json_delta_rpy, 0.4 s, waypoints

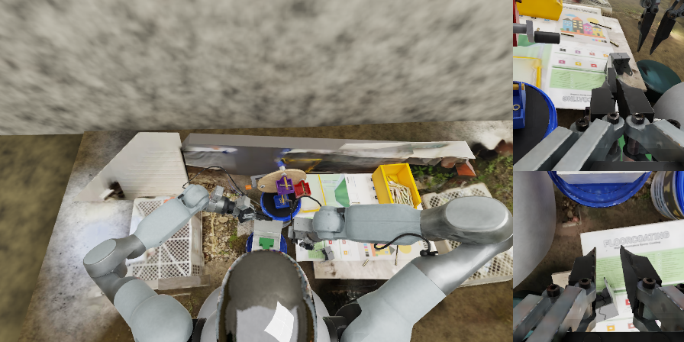R 285 -151 171, 2 16 -99, 99 -14 -1, 19. L 376 -27 200, -19 -92 -33, -97 12 22, 6. Camera 59 8 1267, 44 1 -90, -1 -100 -2

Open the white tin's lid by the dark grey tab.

{"right": {"position": {"x": -2.0, "y": 2.0, "z": 0.0}, "rotation": {"roll": -1.3, "pitch": -0.5, "yaw": 1.5}}, "left": {"position": {"x": -0.6, "y": -0.1, "z": 0.0}, "rotation": {"roll": 0.0, "pitch": 0.0, "yaw": 0.1}, "grip": 0.00}}
